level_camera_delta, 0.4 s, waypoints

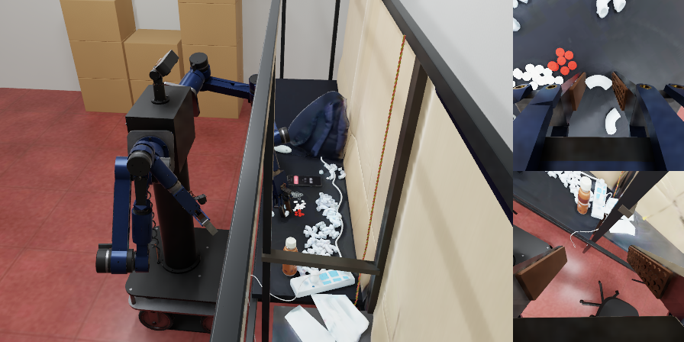R -143 953 1073, 55 84 -5, 38 -31 -87, 75. L 126 1236 1493, 27 93 -27, -62 -5 -78, 36. Camera 1264, 0 56 83, 100 0 0

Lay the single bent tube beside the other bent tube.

R500500500500500500500 L498509499500500500515
